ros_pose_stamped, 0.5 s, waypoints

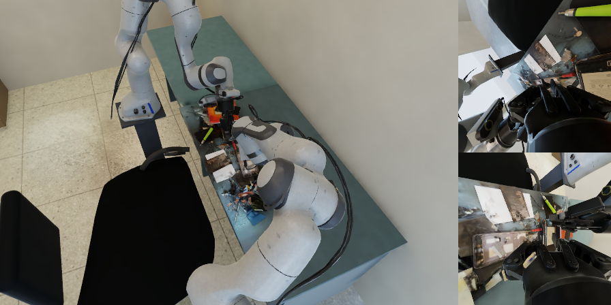R 332 82 110, -19 66 -72, 18 75 64, 34. L 294 132 102, -18 -66 -73, 57 53 -63, 20. Camera -52 -705 1112, 24 58 -78, 92 -38 0
right_pose: {position: {x: 0.3323, y: 0.0817, z: 0.1105}, orientation: {x: -0.050, y: -0.927, z: -0.350, w: 0.123}}
right_gripper: {position: 0.0339}
left_pose: {position: {x: 0.2939, y: 0.1322, z: 0.1024}, orientation: {x: 0.313, y: 0.875, z: -0.369, w: 0.030}}
left_gripper: {position: 0.0199}

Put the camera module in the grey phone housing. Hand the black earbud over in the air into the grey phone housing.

right_pose: {position: {x: 0.3340, y: 0.0895, z: 0.1185}, orientation: {x: -0.051, y: -0.911, z: -0.390, w: 0.122}}
right_gripper: {position: 0.0337}
left_pose: {position: {x: 0.3026, y: 0.1145, z: 0.1075}, orientation: {x: 0.325, y: 0.861, z: -0.388, w: 0.042}}
left_gripper: {position: 0.0002}
